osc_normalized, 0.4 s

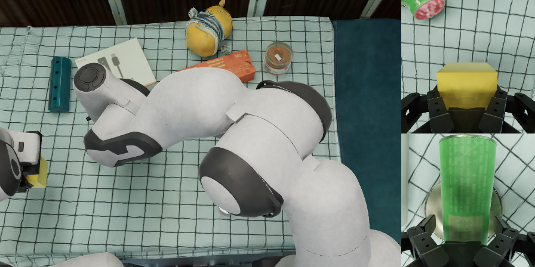R 413 202 44, 0 0 -100, -87 -50 0, 85. L 289 407 129, 0 0 -100, -100 -2 0, 56. Camera 20 -5 1107, 34 -1 -94, -4 -100 0

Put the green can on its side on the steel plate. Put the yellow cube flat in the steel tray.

[-0.003, -0.018, 0.352, 0.002, -0.003, 0.000, -1.00, 0.001, -0.002, 0.000, 0.001, 0.000, -0.005, 0.61]
